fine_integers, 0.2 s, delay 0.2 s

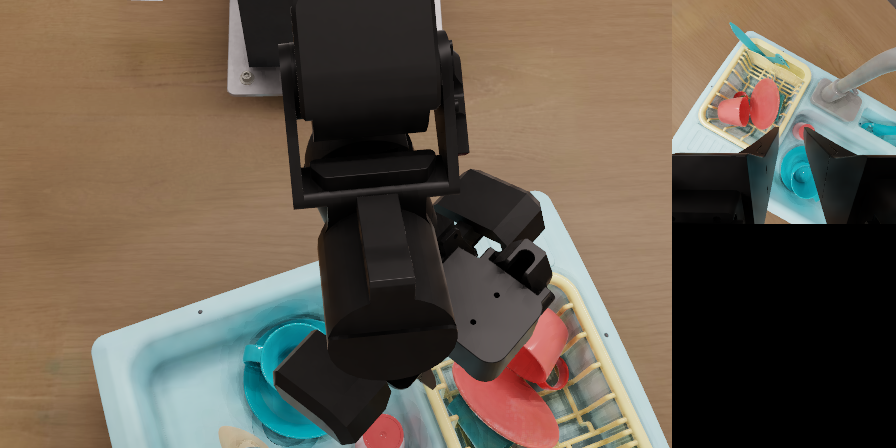R 416 78 214, 35 29 -89, 73 -68 6, 23. Camera 539 11 787, -36 1 -93, 2 100 0
41560,7839,21398,-26851,-11922,-6734,2275

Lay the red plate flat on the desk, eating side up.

39921,9219,19059,-26440,-11105,-6001,2415
